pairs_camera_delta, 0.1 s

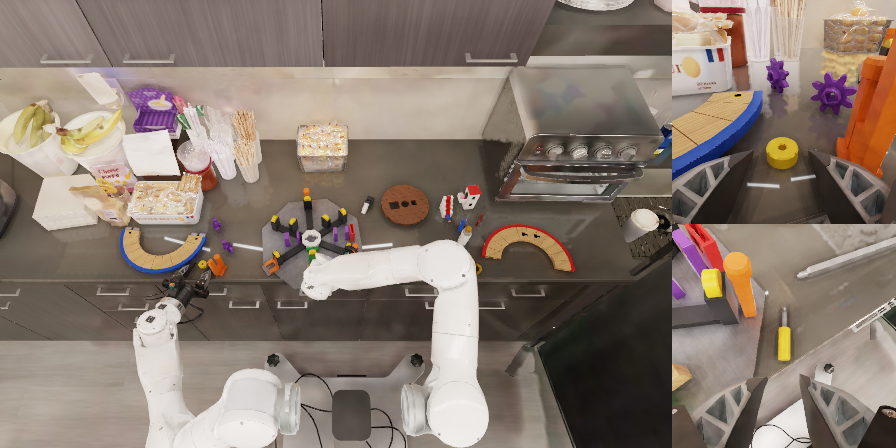R 45 158 1272, 32 11 94, 84 42 -34, 24. L -439 139 1346, 25 -61 75, 97 22 -13, 45. Camera 1234, -1 -51 -86

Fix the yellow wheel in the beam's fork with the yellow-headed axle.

R: position x=+0 y=+0 z=+0 rotation rx=+0.0 ry=+0.0 rz=+0.1 grip=-1 | L: position x=+2 y=-4 z=+6 grip=-2
